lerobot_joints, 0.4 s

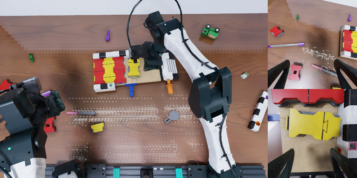R joints 24 141 128 -69 -19 -72, 446 0 73, 0 35 -94, 99 11 4, 63. L joints 18 48 45 -42 0 0, 245 339 212, 68 25 -69, 33 -94 -1, 80. Camera 54 30 794, 35 2 -93, 0 -100 -2
{"right_j1.pos": 24.2, "right_j2.pos": 140.5, "right_j3.pos": 127.8, "right_j4.pos": -69.1, "right_j5.pos": -19.4, "right_j6.pos": -71.9, "right_grip.pos": 69, "left_j1.pos": 18.3, "left_j2.pos": 48.1, "left_j3.pos": 45.2, "left_j4.pos": -41.9, "left_j5.pos": 0.3, "left_j6.pos": 0.3, "left_grip.pos": 88}

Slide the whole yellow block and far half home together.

{"right_j1.pos": 24.2, "right_j2.pos": 141.2, "right_j3.pos": 123.7, "right_j4.pos": -65.9, "right_j5.pos": -20.1, "right_j6.pos": -71.8, "right_grip.pos": 68, "left_j1.pos": 18.3, "left_j2.pos": 48.1, "left_j3.pos": 45.2, "left_j4.pos": -41.9, "left_j5.pos": 0.3, "left_j6.pos": 0.3, "left_grip.pos": 88}
